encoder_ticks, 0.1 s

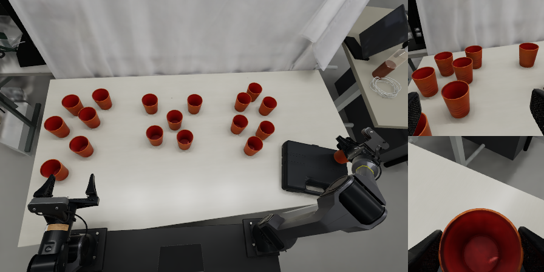R joints -59 100 -61 -1 12 1, 265 -680 152, 40 -57 -72, -82 -57 0, 67. L joints 0 -1 0 4 18 2, 180 305 201, 98 2 -21, 1 -100 -9, 100. Camera -1 2 865, 43 -13 -90, -7 -99 11
1382,3189,1351,2032,2186,2062,67,2049,2038,2047,2092,2252,2067,100

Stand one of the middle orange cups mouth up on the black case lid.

1380,3210,1365,2053,2154,2043,26,2049,2038,2047,2092,2252,2067,100
